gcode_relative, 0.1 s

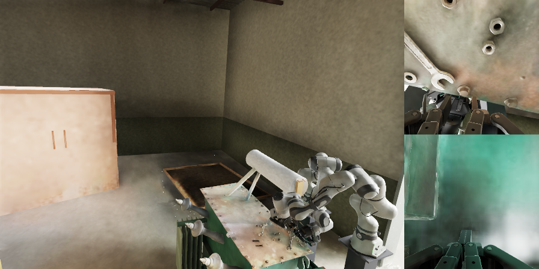R 447 28 -50, 98 -7 -20, 7 100 1, 3. L 466 32 41, -44 -12 -89, 27 -96 0, 33. Camera 1491 1113 1097, -31 -92 -26, -95 32 0

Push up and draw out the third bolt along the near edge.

T1 G91 G1 X0.3 Y0.1 Z1.7 A0.0 B0.0 C0.0 S3.3
T2 G91 G1 X-2.4 Y-1.1 Z-4.6 A0.0 B0.0 C0.0 S31.6
